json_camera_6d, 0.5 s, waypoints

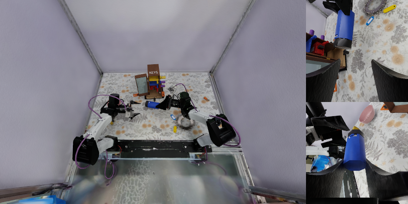R 40 25 882, -95 -16 25, 27 -13 95, 46. L -100 49 882, 96 4 27, -6 99 9, 69. Camera 957, -2 -51 -86
{"right": {"position": [0.040, 0.025, 0.882], "rotation": [0.120, -0.978, -0.169, 0.273, -0.131, 0.953], "gripper": 0.046}, "left": {"position": [-0.100, 0.049, 0.882], "rotation": [0.263, 0.099, -0.960, -0.062, 0.994, 0.085], "gripper": 0.069}}

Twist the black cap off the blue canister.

{"right": {"position": [0.041, 0.041, 0.880], "rotation": [0.055, -0.992, -0.116, 0.088, -0.111, 0.990], "gripper": 0.000}, "left": {"position": [-0.091, 0.046, 0.886], "rotation": [0.285, 0.092, -0.954, -0.042, 0.996, 0.084], "gripper": 0.070}}
